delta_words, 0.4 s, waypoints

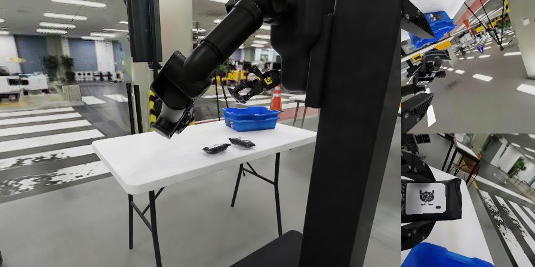R 197 178 1404, -89 46 4, 39 72 58, 69. L -11 160 1170, 42 -29 86, 26 -87 -43, 98. Camera 403, 0 27 96, 100 0 0

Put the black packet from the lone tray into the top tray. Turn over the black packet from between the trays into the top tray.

R right 45 down 41 away 110 tipaway 10 cw 6 tipright 33 close 41 L left 106 up 12 near 61 tipaway 1 ccw 14 close 1
